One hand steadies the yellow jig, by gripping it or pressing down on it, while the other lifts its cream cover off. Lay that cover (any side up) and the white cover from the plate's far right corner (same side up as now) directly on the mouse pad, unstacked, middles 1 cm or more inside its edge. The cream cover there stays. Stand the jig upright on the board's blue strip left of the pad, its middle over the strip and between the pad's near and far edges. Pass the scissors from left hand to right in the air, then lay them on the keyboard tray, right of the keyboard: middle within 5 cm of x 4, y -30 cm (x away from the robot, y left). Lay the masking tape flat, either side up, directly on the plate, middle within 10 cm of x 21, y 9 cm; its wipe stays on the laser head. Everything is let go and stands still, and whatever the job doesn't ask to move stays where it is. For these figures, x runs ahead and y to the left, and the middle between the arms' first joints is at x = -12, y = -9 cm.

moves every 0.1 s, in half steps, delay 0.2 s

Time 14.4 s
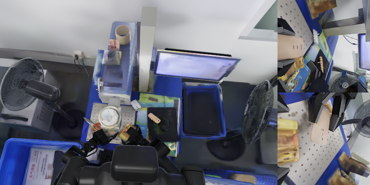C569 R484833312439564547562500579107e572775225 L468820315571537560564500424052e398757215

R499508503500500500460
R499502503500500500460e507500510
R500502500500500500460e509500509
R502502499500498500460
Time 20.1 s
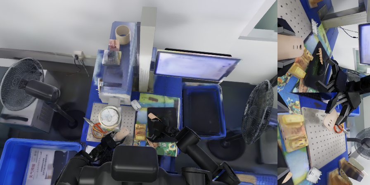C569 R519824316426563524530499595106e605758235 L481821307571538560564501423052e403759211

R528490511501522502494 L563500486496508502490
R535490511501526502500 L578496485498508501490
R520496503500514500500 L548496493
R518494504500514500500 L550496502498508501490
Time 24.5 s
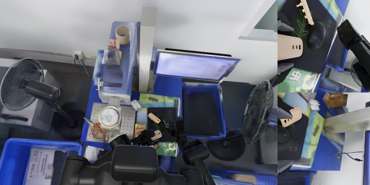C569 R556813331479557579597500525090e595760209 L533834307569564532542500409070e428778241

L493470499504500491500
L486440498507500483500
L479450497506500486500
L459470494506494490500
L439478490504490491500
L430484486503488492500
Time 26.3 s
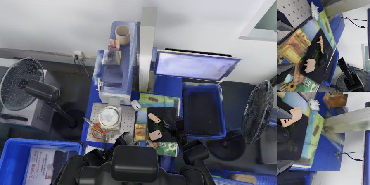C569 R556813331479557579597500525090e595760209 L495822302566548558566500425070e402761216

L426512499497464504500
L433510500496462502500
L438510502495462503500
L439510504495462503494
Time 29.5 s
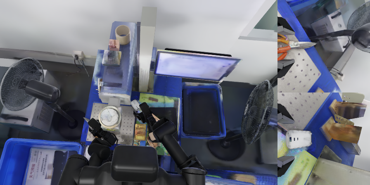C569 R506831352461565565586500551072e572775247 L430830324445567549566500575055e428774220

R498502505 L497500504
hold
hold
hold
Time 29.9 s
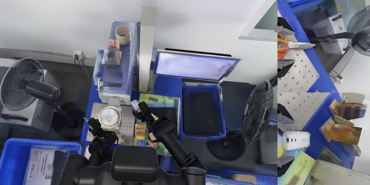C569 R505832353461565565585500552072e572774250 L429830324443567547563499577055e426774223

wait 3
R495512512500502500500 L487514509500496500495
R488522522500506500500 L472526516500494500495
R490514516 L479518513
R493516513 L485518510500498500494
R496522513 L489524510500500500494e488502520
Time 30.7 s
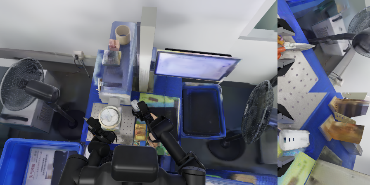C569 R503835356462566565586500550072e570774252 L426833326442567546562500579051e426775224

R495520507e501494520 L488520508e483502520
R497508504500502500460e507494514 L496508504501500502460
R503500505500500500460 L501502502500500500460
R501500502500500500460 L502500499500500500468
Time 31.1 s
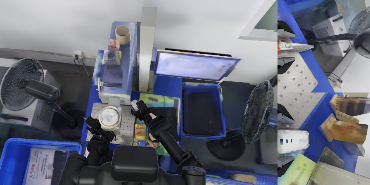C569 R502838357463566566587500549066e568774254 L424837328441567546561500579039e424775227

R503500501500500500460 L502500499500500500481
R502500499500500500460 L500500500500500500481
R502500499500500500460 L500500500500500500481
R502484499 L500478500
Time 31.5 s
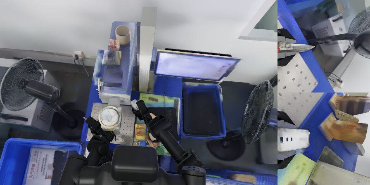C569 R502838358463566566587500549052e568774255 L424837328441567546561500579021e424775227

R500468500 L500456500
R501474502 L499466503
R501490502 L496488502
hold
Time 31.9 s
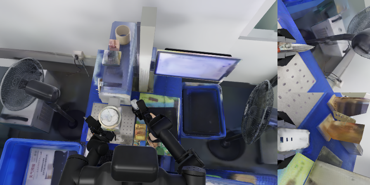C569 R502835358463566565587500550052e569774255 L424832328441567545561500579021e423775227

hold
hold
hold
hold
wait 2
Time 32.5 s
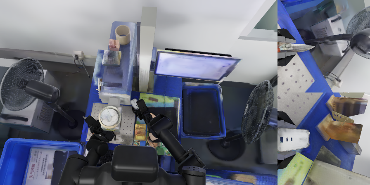C569 R502834358463566566587500549052e570774255 L424832328441567546561500579021e421774226

R512486494 L503498492500512500490
R525470487 L503494483500524500490
R538456483 L503494471500532500490
R546450479 L506494468500538500490
R529468487 L503498476498524501490
R532476484 L503498476498522501490
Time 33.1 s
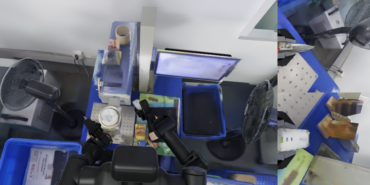C569 R508828355463566565587500549052e576773252 L424830325450566556574499567021e413770222

R545474473500502500490 L507494474499532498490
R538482483 L502498477498522501490
R534492474504510500490 L500496478498522501490e469468480
R543496456506518499490 L508494476500532500490e458456479
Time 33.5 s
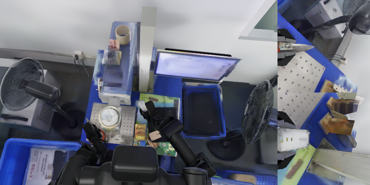C569 R516822351463566566587500549052e583771246 L425829320462567564586500552021e403762217

R530504462502512499490 L499496480501522502490
R528504463504512498490 L506496481500522500490
R541498457508520498490 L516494478500532500490
R529506460502514499490 L509496482499522503490
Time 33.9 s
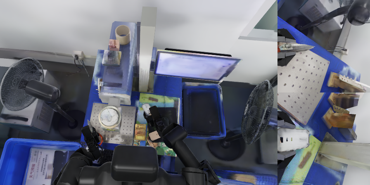C569 R523821345471564571592497540052e586771237 L426828316474567569593500536021e396755214

R529508460503514501490 L513498482500522500490
R544500458508520498490 L524496481502532499490
R528510459504512498490 L514498484498522501490
R528506461504514498490 L521498485498522501490
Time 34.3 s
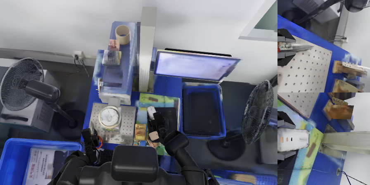C569 R531821338481560578596495528052e587770226 L430827312488567574599500517021e389749215

R543500456506520499490 L535496485500532500490
R528506461503512501490 L524500486500522500490
R529508460504514498490 L529500486500522500490
R543500456507522496490 L543498483500532500490
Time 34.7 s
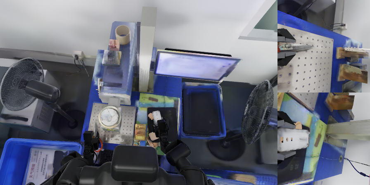C569 R538822329490557581598493516052e588767215 L434827310501567574600500498021e383743217

R528508461502514499490 L529498487500524500490
R528506461503512501490 L529500487499524498490
R543500456508520498490 L541500484499532498490e488488513
R529508460504514498490 L528500488500522500490e494494505
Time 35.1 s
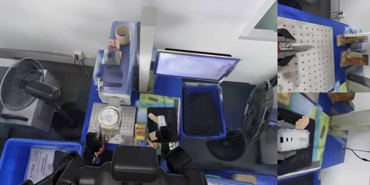C569 R544822322501554584600492505052e588764207 L441826307514567573598500481021e380740220

R528510461502514499490 L528498488500522500490
R543502456506520499490 L541496484500532500490
R528508463502514499490 L529498490500522500490
R528518461502512499490 L530498489500524500490
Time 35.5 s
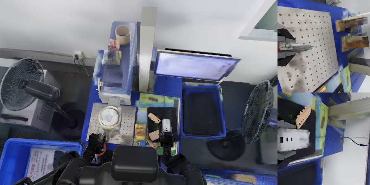C569 R552821315512550586599491492052e587761200 L448826304528567569592500462021e378738223

R538520456505516497490 L541498484500534500490
R527524460501510497490 L529498490500522500490
R516534470 L529498490500522500490
R517544471500502500490e480500488 L543498483500532500490
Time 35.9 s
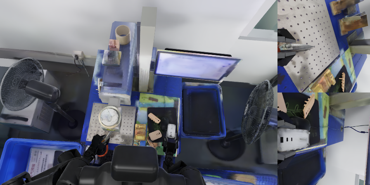C569 R559824307521547586598490482052e585758194 L454826302541567562584500445021e376737228

R512538476e481502489 L529496492500522500490
R505528484 L529496492500522500490
R504524491 L539498485500530500490
R504520494 L529498490502522499490
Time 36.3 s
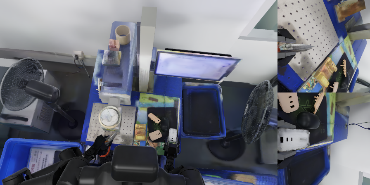C569 R561831302522548585598490480052e582757191 L460825299551567554573500431021e375737232

R499518498 L525498492502524499490
R496518502 L526498489500530500490
R496516502 L516500496500520500490
R497506504 L513500498500524500490
